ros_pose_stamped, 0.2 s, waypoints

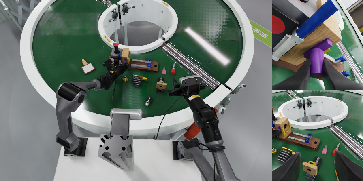R 254 -227 292, 90 23 -36, 26 -97 2, 49. L 482 50 88, 84 -44 -33, -8 -70 71, 18. Camera -145 -39 921, 47 1 -88, 4 -100 1
right_pose: {position: {x: 0.2536, y: -0.2265, z: 0.2917}, orientation: {x: -0.817, y: -0.112, z: -0.562, w: 0.064}}
right_gripper: {position: 0.0489}
left_pose: {position: {x: 0.4820, y: 0.0503, z: 0.0884}, orientation: {x: 0.803, y: 0.151, z: 0.454, w: 0.357}}
left_gripper: {position: 0.0181}

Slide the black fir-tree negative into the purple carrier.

right_gripper: {position: 0.0495}
left_pose: {position: {x: 0.4895, y: 0.0500, z: 0.0909}, orientation: {x: 0.802, y: 0.150, z: 0.455, w: 0.358}}
left_gripper: {position: 0.0164}
